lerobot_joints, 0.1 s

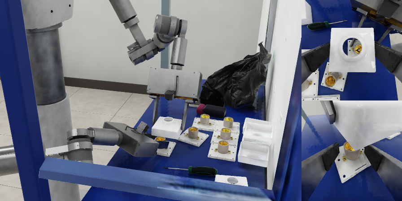R joints 102 -80 -116 -88 59 43 -51, 411 -22 30, 50 76 -42, 84 -55 0, 54. L joints -121 -95 149 -96 -39 87 24, 440 -9 90, -2 -50 -87, -100 7 -1, 86. Camera 635 -953 604, -24 88 -41, 97 26 0
{"right_j1.pos": 102.2, "right_j2.pos": -80.1, "right_j3.pos": -115.8, "right_j4.pos": -88.0, "right_j5.pos": 58.8, "right_j6.pos": 42.6, "right_j7.pos": -50.7, "right_grip.pos": 57, "left_j1.pos": -120.9, "left_j2.pos": -94.9, "left_j3.pos": 148.7, "left_j4.pos": -96.3, "left_j5.pos": -38.5, "left_j6.pos": 87.5, "left_j7.pos": 24.0, "left_grip.pos": 91}

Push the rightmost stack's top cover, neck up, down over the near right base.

{"right_j1.pos": 100.7, "right_j2.pos": -78.0, "right_j3.pos": -115.3, "right_j4.pos": -90.5, "right_j5.pos": 60.3, "right_j6.pos": 42.8, "right_j7.pos": -50.8, "right_grip.pos": 57, "left_j1.pos": -120.9, "left_j2.pos": -94.9, "left_j3.pos": 148.7, "left_j4.pos": -96.3, "left_j5.pos": -38.5, "left_j6.pos": 87.5, "left_j7.pos": 24.0, "left_grip.pos": 75}
